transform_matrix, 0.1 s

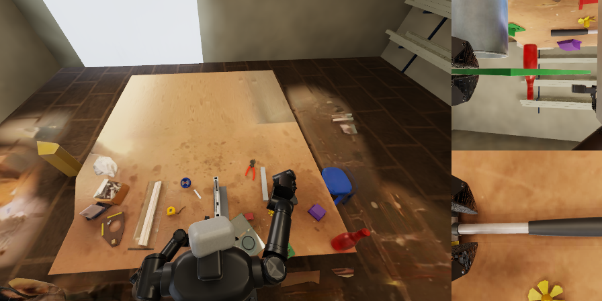R 481 -511 24, 0 0 -100, 0 100 0, 37. L 189 -124 155, -8 -100 0, 0 0 100, 5. Camera -49 -51 1307, 63 -3 -78, -6 -100 -1
right matrix: -1.000 0.002 -0.002 0.481 0.002 1.000 -0.001 -0.511 0.002 -0.001 -1.000 0.024; gripper: 0.037
left matrix: 0.997 -0.003 -0.081 0.189 -0.081 0.003 -0.997 -0.124 0.003 1.000 0.002 0.155; gripper: 0.005

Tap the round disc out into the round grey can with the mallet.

right matrix: -1.000 0.002 -0.003 0.480 0.002 1.000 -0.002 -0.509 0.003 -0.002 -1.000 0.016; gripper: 0.003
left matrix: 0.997 -0.002 -0.081 0.189 -0.081 0.002 -0.997 -0.124 0.002 1.000 0.001 0.155; gripper: 0.000
